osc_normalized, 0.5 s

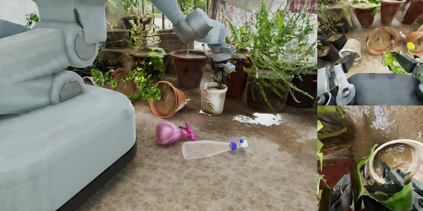R 607 -413 134, 26 -12 -96, -87 40 -28, 35. L 299 210 230, 81 -13 -58, -16 -99 0, 101. Camera -751 -741 588, 82 43 -39, 47 -88 0

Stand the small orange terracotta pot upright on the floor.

[-0.003, 0.005, 0.019, -0.001, -0.006, 0.003, 0.21, 0.000, 0.000, 0.000, 0.000, 0.000, 0.000, -1.00]
